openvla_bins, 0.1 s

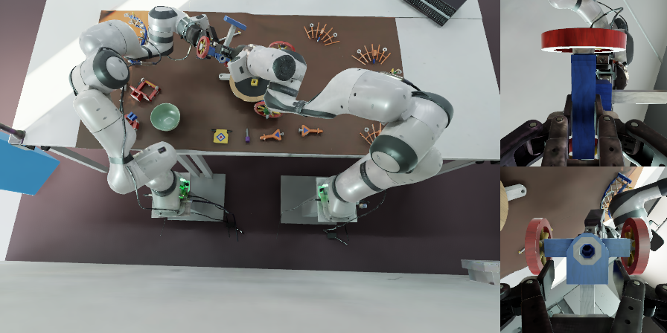R -93 -422 947, -54 -44 71, -77 -6 -63, 64. L -129 -439 985, 63 66 -42, 45 -75 -49, 23. Camera 1142, 0 -25 -97

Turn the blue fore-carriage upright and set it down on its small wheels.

128 128 128 128 128 128 184 128 128 128 128 128 128 0
